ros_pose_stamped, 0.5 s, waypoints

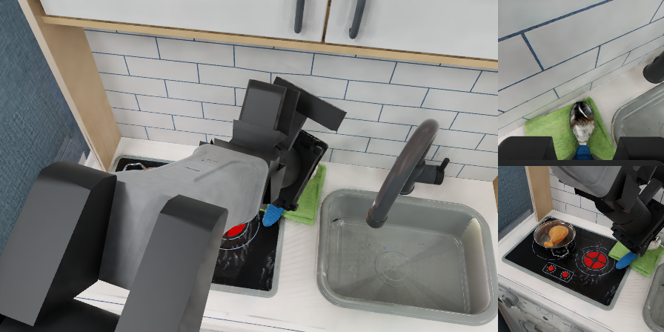R 454 -113 93, 59 -34 -73, -49 -87 1, 17. Camera 95 -108 679, 55 8 -83, 15 -99 0
pose: {position: {x: 0.4540, y: -0.1128, z: 0.0927}, orientation: {x: 0.902, y: -0.232, z: 0.351, w: 0.097}}
gripper: {position: 0.0173}

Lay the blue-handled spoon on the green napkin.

pose: {position: {x: 0.4590, y: -0.1111, z: 0.0942}, orientation: {x: 0.900, y: -0.228, z: 0.361, w: 0.090}}
gripper: {position: 0.0000}
